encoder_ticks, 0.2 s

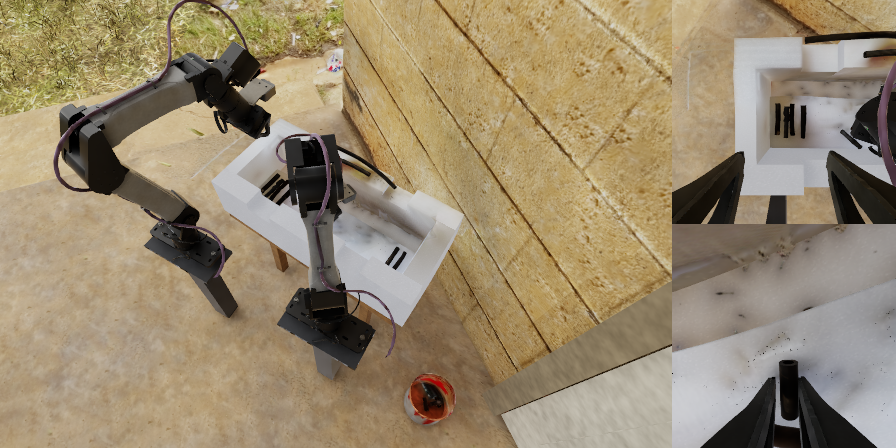R joints 38 114 50 -18 16 61, 283 -48 409, 28 -13 -95, -41 -91 1, 16. L joints -12 71 68 -61 -3 -6, 280 158 669, 42 -4 -91, -10 -100 0, 60. Camera -252 -374 1401, 45 26 -85, 50 -87 0
2481,3341,2619,1839,2228,2740,16,1907,2857,2817,1348,2011,1976,60

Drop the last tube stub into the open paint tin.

2481,3343,2616,1839,2227,2740,11,1907,2857,2817,1348,2011,1976,60
